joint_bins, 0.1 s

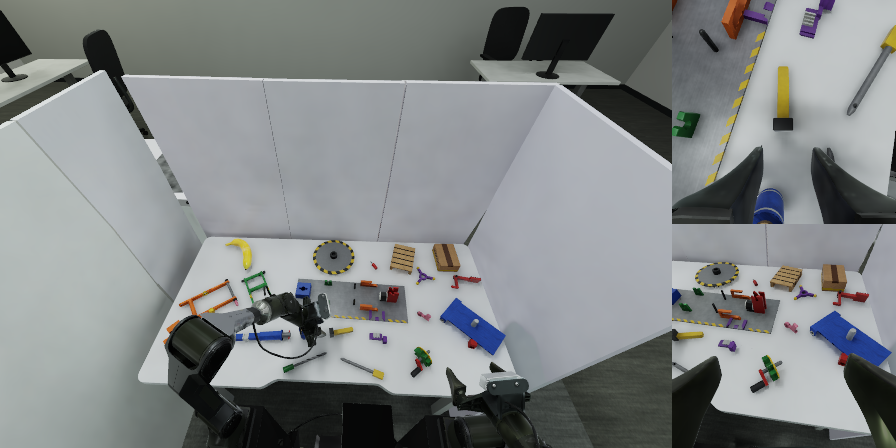R joints 8 1 -28 2 63 -2, 103 -287 246, 84 14 -52, 16 -99 0, 100. L joints -27 95 -45 -41 30 83, 253 88 78, 11 -44 -89, -97 -24 1, 38. Camera -95 19 944, 68 4 -73, 5 -100 0

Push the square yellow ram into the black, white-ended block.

128 128 128 128 128 128 255 125 135 126 123 123 133 95
